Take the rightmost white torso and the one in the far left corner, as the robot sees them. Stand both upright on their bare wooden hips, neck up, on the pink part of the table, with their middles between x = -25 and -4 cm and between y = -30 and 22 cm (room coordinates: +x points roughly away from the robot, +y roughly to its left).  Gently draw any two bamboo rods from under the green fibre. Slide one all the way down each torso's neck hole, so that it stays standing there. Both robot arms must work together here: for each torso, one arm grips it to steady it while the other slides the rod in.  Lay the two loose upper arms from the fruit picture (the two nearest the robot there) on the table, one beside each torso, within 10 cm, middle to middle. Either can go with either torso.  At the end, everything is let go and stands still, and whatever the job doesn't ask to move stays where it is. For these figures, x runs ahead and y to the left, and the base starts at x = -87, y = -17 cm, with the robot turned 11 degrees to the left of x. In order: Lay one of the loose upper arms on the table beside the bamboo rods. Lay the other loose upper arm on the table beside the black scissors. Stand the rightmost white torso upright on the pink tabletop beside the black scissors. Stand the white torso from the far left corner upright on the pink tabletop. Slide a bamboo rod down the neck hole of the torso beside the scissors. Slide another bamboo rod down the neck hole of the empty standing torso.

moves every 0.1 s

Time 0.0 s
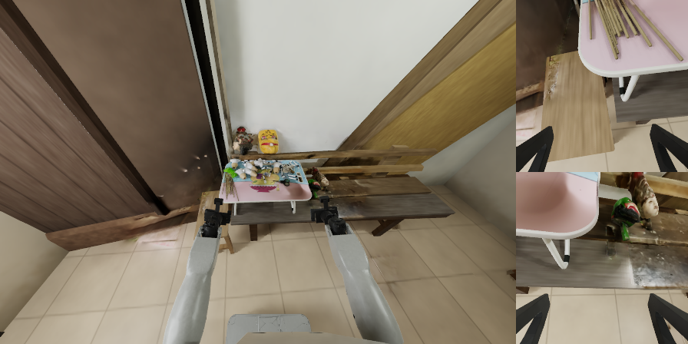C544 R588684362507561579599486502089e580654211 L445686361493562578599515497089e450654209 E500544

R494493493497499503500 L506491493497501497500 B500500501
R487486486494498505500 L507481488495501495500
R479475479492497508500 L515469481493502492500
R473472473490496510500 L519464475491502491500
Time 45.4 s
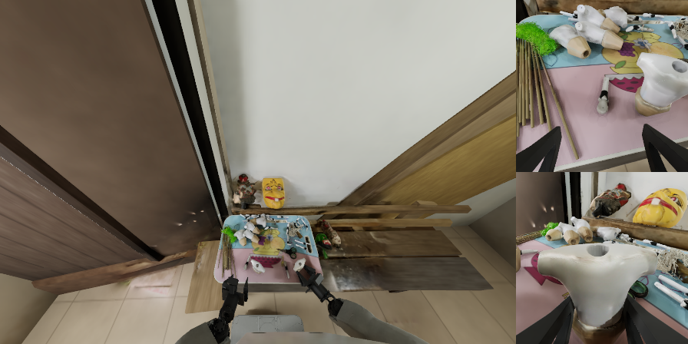C544 R552727302436504577577502564044e626638208 L475724290520551584598493480075e395632190 E500544

R502499502e491504486 L488498500485490505460e502498493
R500501497 L490499499485489504460
R499499498 L495499500485489503466
L497499501485490502486
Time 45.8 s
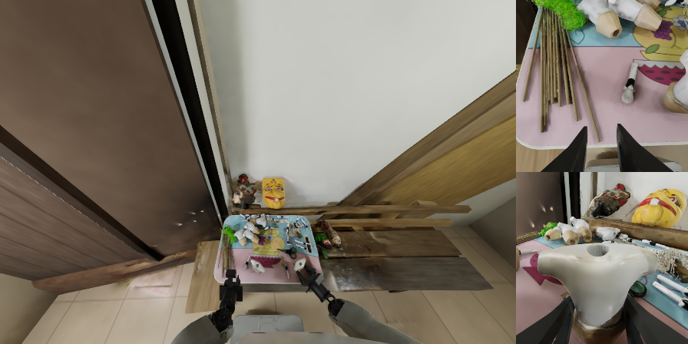C544 R552727302437503578578502563044e625639205 L470724290505567574600497496027e396632188 E500544

R501499501e492503488 L499502502485490501500
Re490504487 L497502505486489501500e523513495
R499500497 L501504506485490500500e530517493
R499499499 L505505504485489498500
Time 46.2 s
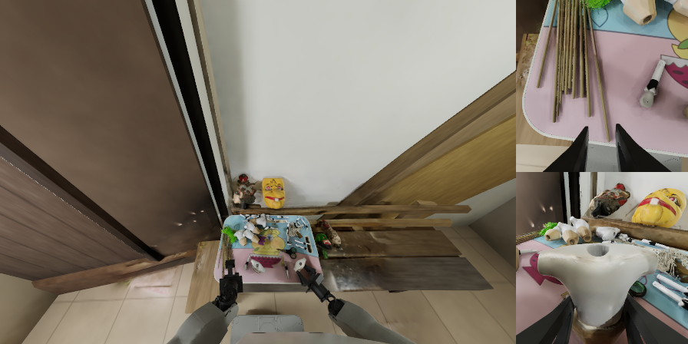C544 R552727302437504578578502563044e622640202 L466726293492583555599501514025e405638188 E500544

R501499501500500500490 L507509501484490498500
R501499501500500500504e491503489 L506510502484491498500
R501499501e490504488 L503510506487493499500e540518499
R499500498 L501507510491495499500e540516496
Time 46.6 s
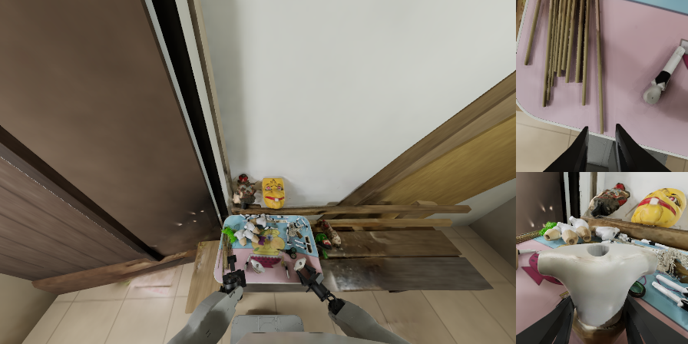C544 R552727302437504578578502563043e620641200 L467730294488593536597503524025e416644188 E500544

L504509502491496499500e535513496
L507509495493498499500
R501499501e492502491 L507507495495499499500
Re490503489 L501506499496500499500e518504497
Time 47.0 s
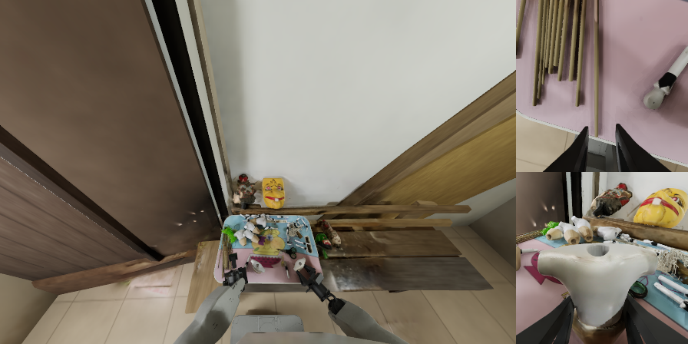C544 R552727302437504577577501563043e619642198 L469734292488596527597505526025e426648187 E500544

R500500498 L499506500496500499500e520504497
L502506501496499499500
L505504499497500499500
Re493501493 L502501500
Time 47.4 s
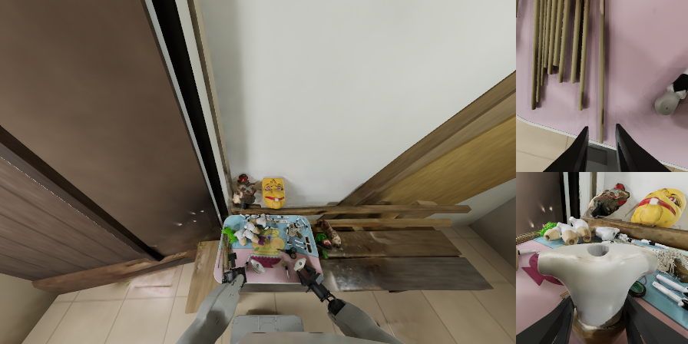C544 R552727302437504578578502563043e618642197 L468737292489597523596505527025e430649187 E500544

Re494501493 L500498502e506500499
R499500497 L500498502e506500499
L503499500
hold
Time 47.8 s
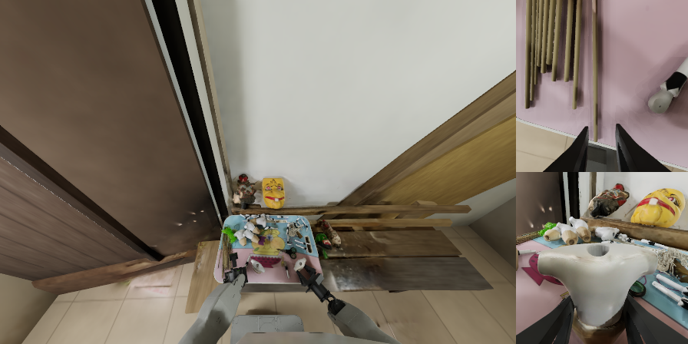C544 R552727302438503578578502562043e617643195 L470737293489597522596505526025e432649187 E500544

hold
hold
hold
R501499501
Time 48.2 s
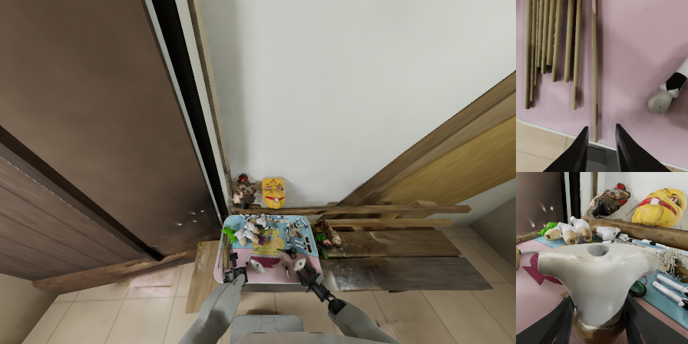C544 R552727302437504578578502563043e617643195 L469737293489597523596505526025e432649187 E500544

hold
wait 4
L499501498
L498504497
L498503497
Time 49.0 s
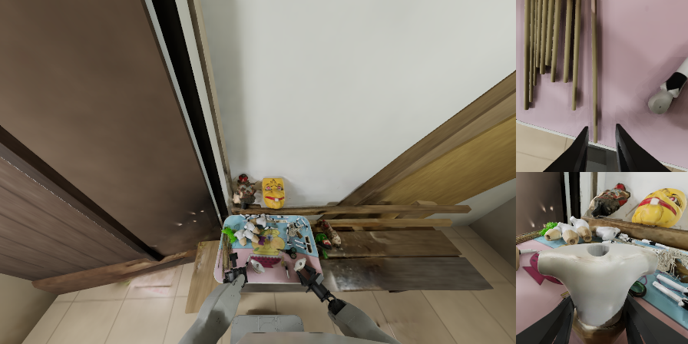C544 R552727302437504578578502563043e616643195 L470737293490597523597504526025e432649187 E500544

L499504497e509500495
L499504499e512501495
L502505497
L504504498
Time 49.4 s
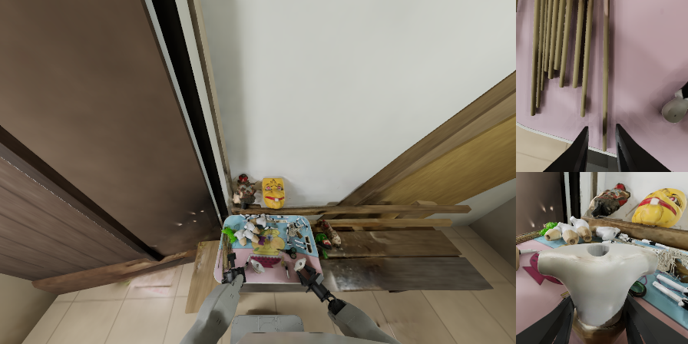C544 R552727302437504578578502563043e616643195 L467739293488597523596505527025e434650186 E500544

L502503499
L501502500
L502502500e511500497
L502502500e513501496
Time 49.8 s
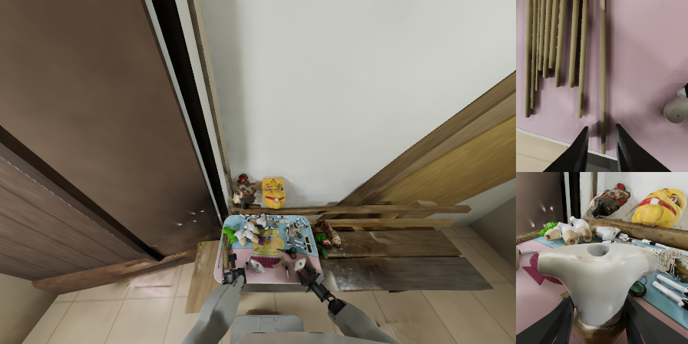C544 R552727302437504578578502563043e616643195 L468740293488597523596506526025e436650185 E500544

L506503498
L503503498
L501503499
L500500500
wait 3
L501501500500500500494
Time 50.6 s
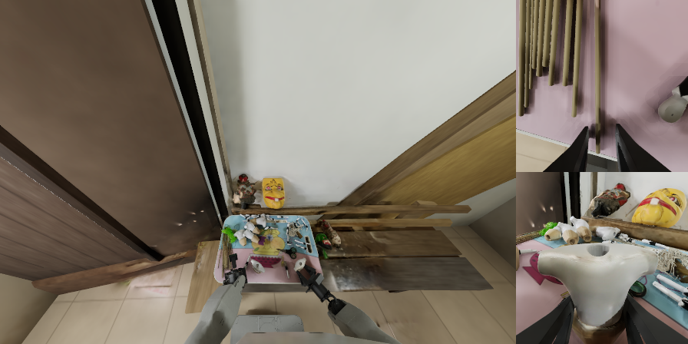C544 R552727302437504578578502563043e616643195 L469740293489597523596505526023e438650185 E500544

L501500500500500500494
R501499500500500500490 L498500499500500501488
R501498500500500500504 L497500499500500501490
R501498501 L498500499500500501492
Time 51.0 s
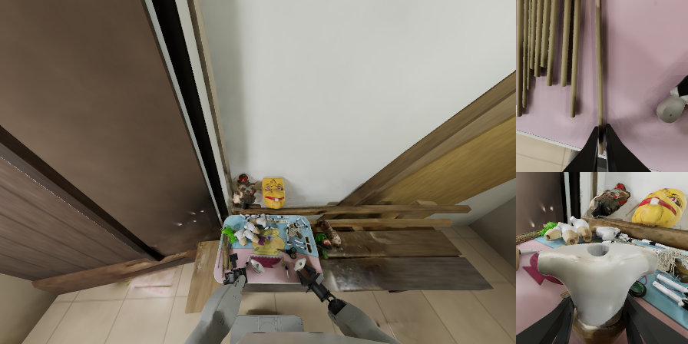C544 R552727302437504578578502563043e616643195 L469740293488597523596505526006e438650185 E500544

R500499500 L500500500500500500495
hold
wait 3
L502497499499500499504
L503495498497500499500
